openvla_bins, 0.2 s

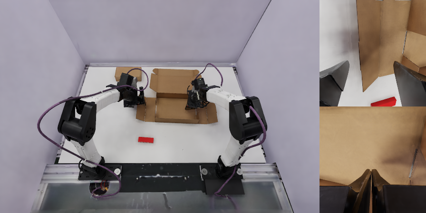R 169 5 937, -24 16 96, 96 20 21, 0. L -130 -12 926, 31 10 95, 95 -13 -30, 80. Camera 853, 1 -51 -86

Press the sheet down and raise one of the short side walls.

128 132 133 128 128 128 0 130 132 132 128 126 128 224
